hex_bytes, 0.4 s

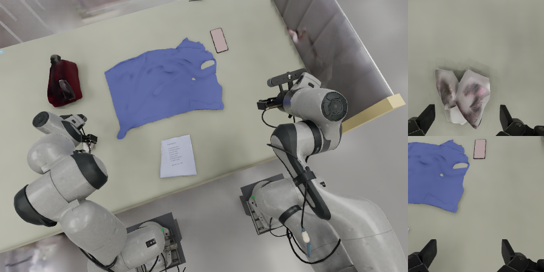R 258 822 377, -16 87 46, 95 0 31, 89. L -612 1182 292, 3 100 -2, 100 -3 5, 89. Camera 1226, 0 96 27, 100 0 0

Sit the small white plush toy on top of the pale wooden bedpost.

8008008008008008000008068018927F97F6801000
